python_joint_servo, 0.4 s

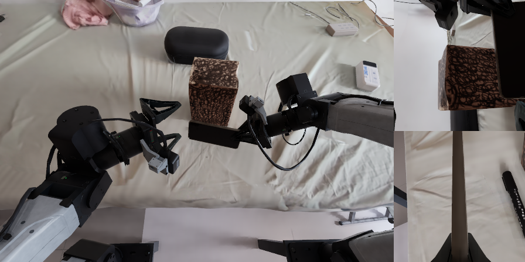R joints 15 99 59 -29 -52 -40, 306 -60 118, 1 82 -57, 91 -24 -33, 10. L joints -11 60 27 17 42 91, 288 107 223, 56 -80 -20, -26 6 -96, 98. Camera 67 60 572, 49 -1 -87, -2 -100 0
right.servo_j([0.262, 1.727, 1.033, -0.502, -0.909, -0.692])
right.gripper.move(0.010)
left.servo_j([-0.192, 1.052, 0.470, 0.298, 0.740, 1.585])
left.gripper.move(0.098)

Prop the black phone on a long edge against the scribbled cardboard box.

right.servo_j([0.182, 1.934, 1.102, -0.424, -0.924, -0.931])
right.gripper.move(0.000)
left.servo_j([-0.163, 1.044, 0.456, 0.190, 0.792, 1.623])
